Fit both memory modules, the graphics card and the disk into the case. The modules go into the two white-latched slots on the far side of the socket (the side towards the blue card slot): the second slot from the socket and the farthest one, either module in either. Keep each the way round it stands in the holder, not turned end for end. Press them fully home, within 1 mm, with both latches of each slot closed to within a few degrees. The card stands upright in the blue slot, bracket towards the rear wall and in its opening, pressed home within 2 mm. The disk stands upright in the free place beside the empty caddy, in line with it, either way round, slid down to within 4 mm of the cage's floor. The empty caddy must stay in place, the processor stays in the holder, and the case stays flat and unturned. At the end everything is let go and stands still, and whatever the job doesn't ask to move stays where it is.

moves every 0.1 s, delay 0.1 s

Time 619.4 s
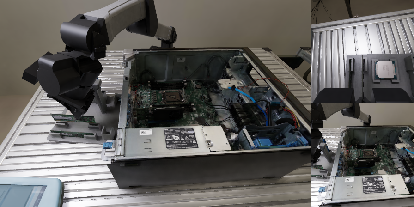C546 R444597326439579500507506600002

R500503501
R500503502
hold
hold
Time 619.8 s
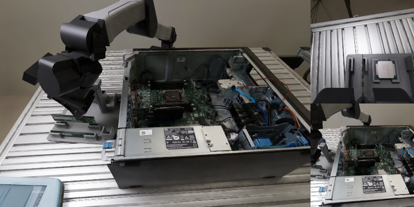C546 R444598326439579500507505600002

hold
R510479496498497503490
R519457490495495505498
R526436493493494507498
R532413493489492509498
R524420495488494508498
R523419503488495507498
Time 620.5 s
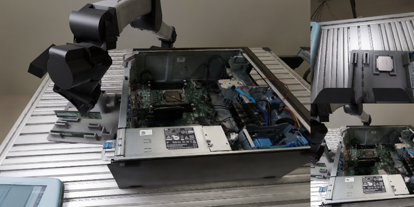C546 R451588324437577495501507600002

R525427512491496506498
R537436519495496504498
R550437521495495504498
R553447517494495503498
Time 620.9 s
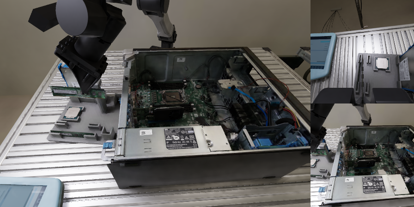C546 R461567328433573487495512599002

R550458515494497502498
R545469516495499501498
R531479513496501501498
R532483513495501501498
